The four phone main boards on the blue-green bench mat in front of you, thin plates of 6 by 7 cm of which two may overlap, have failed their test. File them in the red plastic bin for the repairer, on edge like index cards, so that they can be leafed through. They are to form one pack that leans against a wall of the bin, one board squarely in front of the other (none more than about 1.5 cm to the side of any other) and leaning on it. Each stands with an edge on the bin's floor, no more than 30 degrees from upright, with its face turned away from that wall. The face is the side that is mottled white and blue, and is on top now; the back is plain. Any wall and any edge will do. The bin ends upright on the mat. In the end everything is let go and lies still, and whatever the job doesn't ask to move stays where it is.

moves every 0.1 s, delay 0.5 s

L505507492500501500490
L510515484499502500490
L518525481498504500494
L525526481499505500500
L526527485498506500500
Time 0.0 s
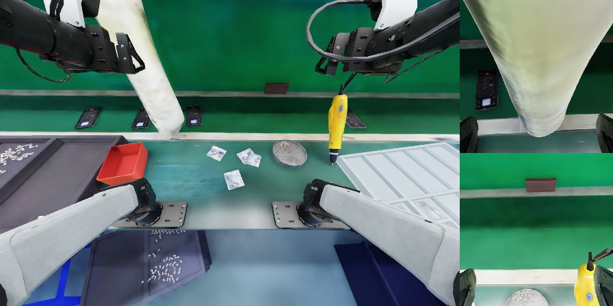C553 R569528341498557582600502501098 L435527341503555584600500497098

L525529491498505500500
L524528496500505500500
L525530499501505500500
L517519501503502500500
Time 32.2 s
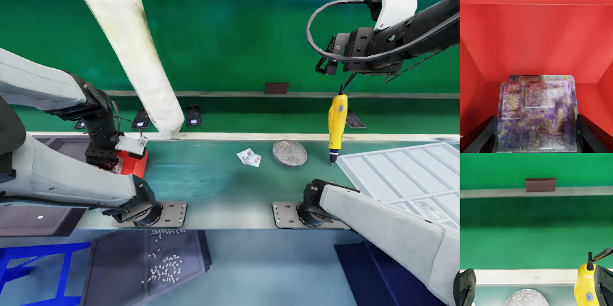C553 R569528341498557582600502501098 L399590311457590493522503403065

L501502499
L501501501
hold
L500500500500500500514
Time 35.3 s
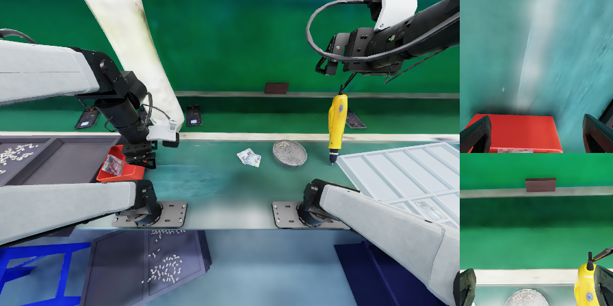C553 R569528341498557582600502501098 L441584310499600500527501404076

L548503525512493481500
L549502525511494480500
L548500524511494480500
L550497523511495479500
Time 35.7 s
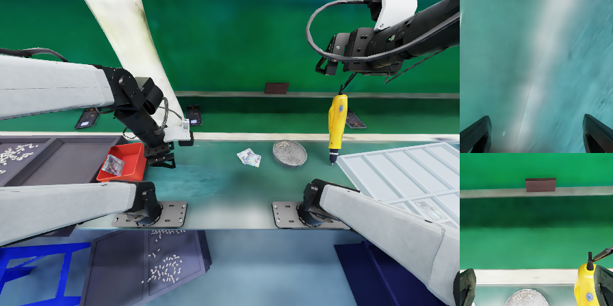C553 R569528341498557582600502501098 L452587313512599507530504405076

L552495523511495478500
L550493522510495479500
L551490521510495478500
L553487519510495476500
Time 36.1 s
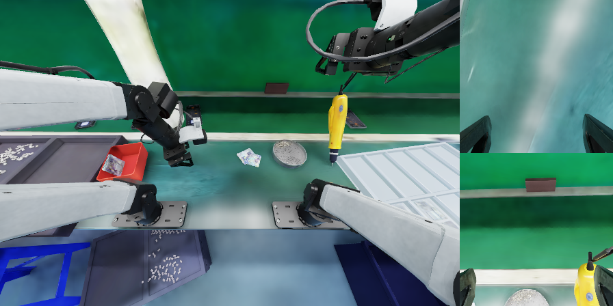C553 R569528341498557582600502501098 L467591318527595517534507406076

L548486517510496478500
L550483514510495477500
L552480513510495475500
L546480511509496477500
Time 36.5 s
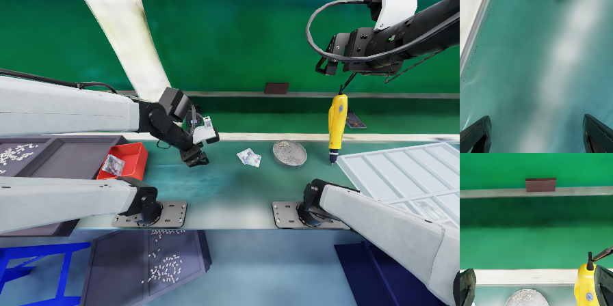C553 R569528341498557582600502501098 L479593321541588524538508408076

L544481511509494477500
L543480510509494478500
L542481508509494479500
L532480511509494482500
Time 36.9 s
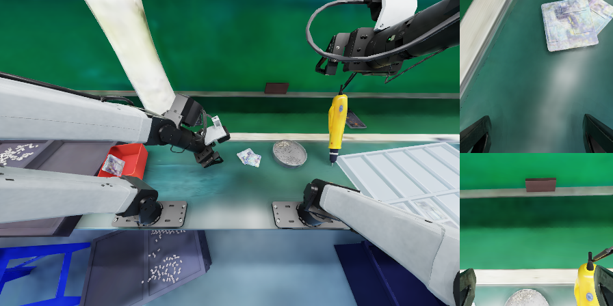C553 R569528341498557582600502501098 L490594323553580529541507409076

L523483511507494485500
L518488510506495489500
L515493506504496492500
L513495504503497493500
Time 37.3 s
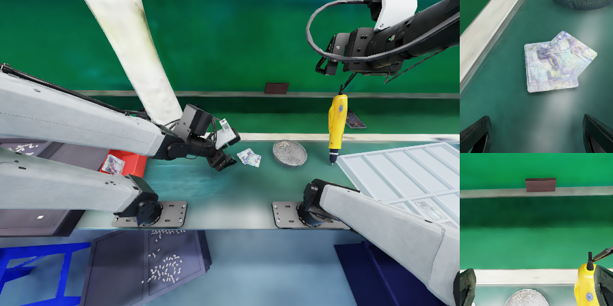C553 R569528341498557582600502501098 L504594321565568533543503410076

L512494504503497494500
L511494504503497494500
L511495503503497494500
L510496503503497494500
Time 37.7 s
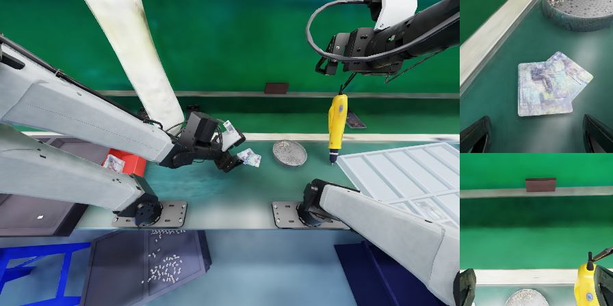C553 R569528341498557582600502501098 L509594322570562537546501411076

L509495503503498495500
L509491505503498495500
L508488506504498495500
L508488505504499495500
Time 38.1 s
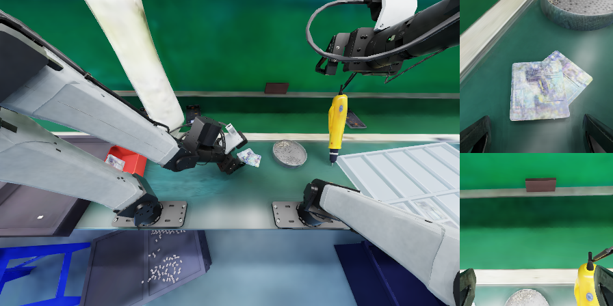C553 R569528341498557582600502501098 L511597321570561537547500412076

L508488505504499495500
L508489504503499495500
L506491503503499496500
L504494503502499497500
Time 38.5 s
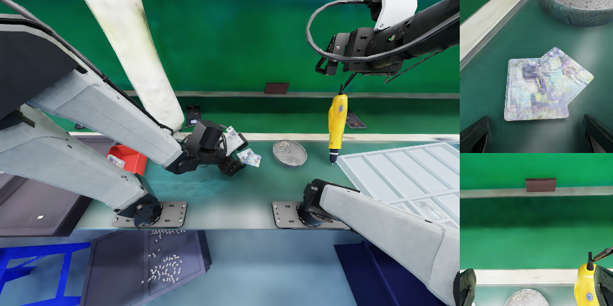C553 R569528341498557582600502501098 L511599320569562537548499412076

L502496502
hold
hold
hold
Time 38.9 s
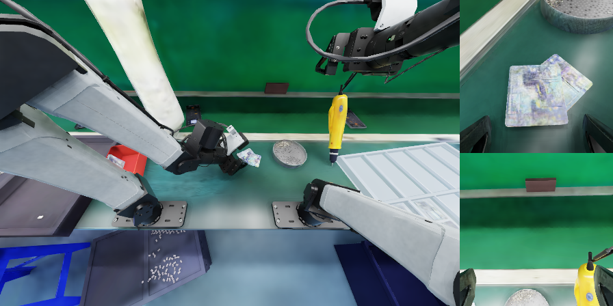C553 R569528341498557582600502501098 L512597321571559539549500413076

hold
L500508499499500501500
L500513499498500501500
L500516499
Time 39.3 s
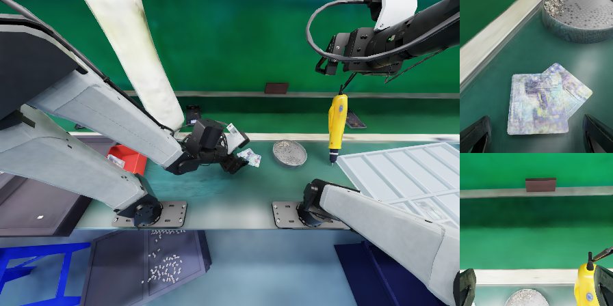C553 R569528341498557582600502501098 L513596322572557541549500413076

L500510499498500499500
L500506499
L500504500
L499506499
L498508498
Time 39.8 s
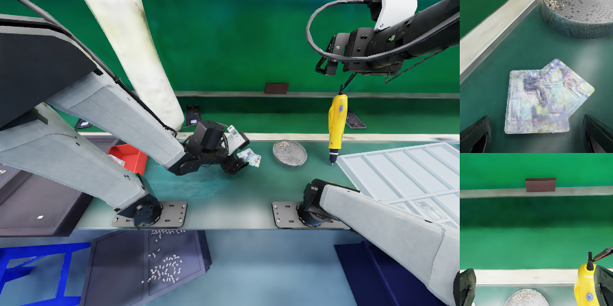C553 R569528341498557582600502501098 L513599321571558540549499413076

L496511496
L495511495
L495511494497501502500
L494511493496501503500
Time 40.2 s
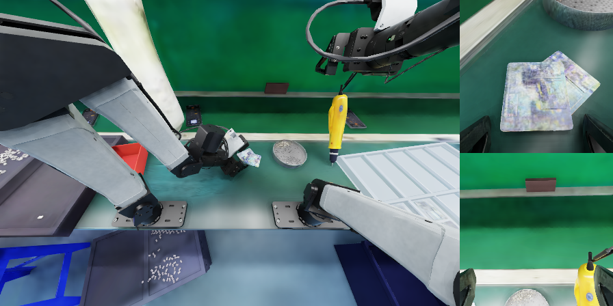C553 R569528341498557582600502501098 L513601322571558540550499413076

L494511494496501503466
L494511494496501503466
L494511494496501503482
L495511493496501504486
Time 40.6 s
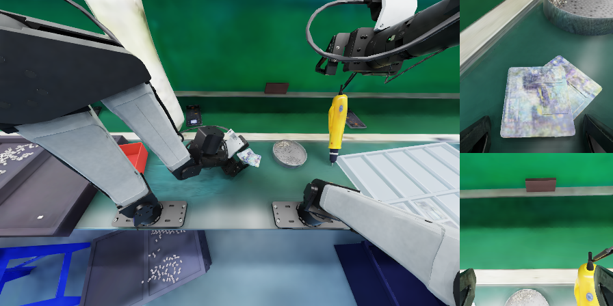C553 R569528341498557582600502501098 L514601322573555541550499413076

L495511493496501504486
L495511493496501504486
L495511494496501504490
L495511494496501504490
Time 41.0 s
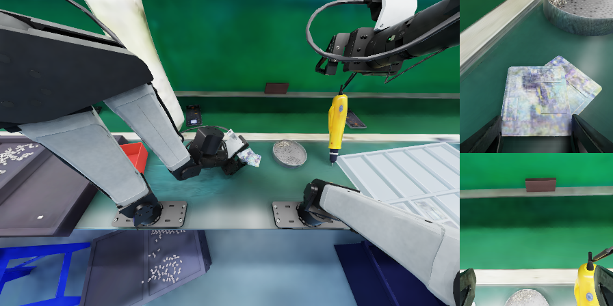C553 R569528341498557582600502501098 L514601322573554542550499413057

L495509494497501503490
L496509494497501503490
L496509494497501503490
L496509495497501503490
L496509495497501503490
L496509495497501503490
L497494497498500502490
L499480499499500501490
L486469501497501505490
L476461506496502509490
L467461511497503511490
L464468509497505513490
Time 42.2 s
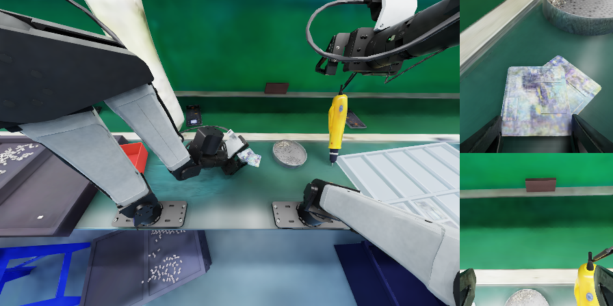C553 R569528341498557582600502501098 L514601322573554541549499413057

L468482501497506513490
L467487496496507514490
L467482498499508513490
L469474505502507510490
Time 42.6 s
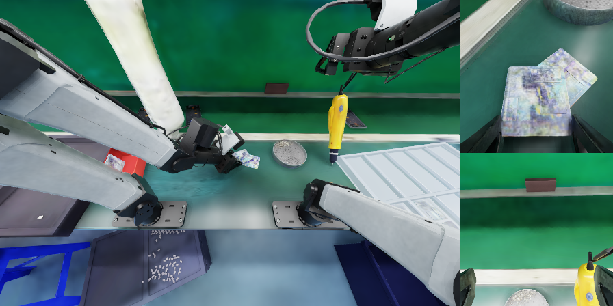C553 R569528341498557582600502501098 L507596321569563536549496413057

L469471505504508510490
L467471502504508510490
L466472501504508510490
L465470501505508510490
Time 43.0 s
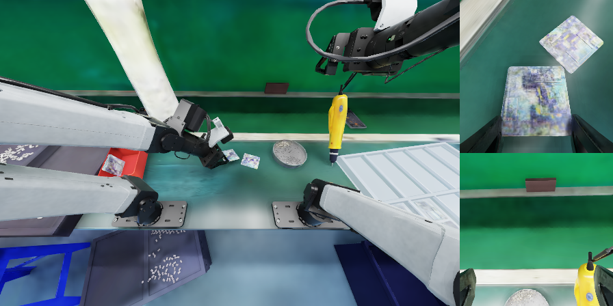C553 R569528341498557582600502501098 L496594319560576527548493413057

L464470500505508511490
L465470501506508511490
L462469501506508512490
L460469501506508513490
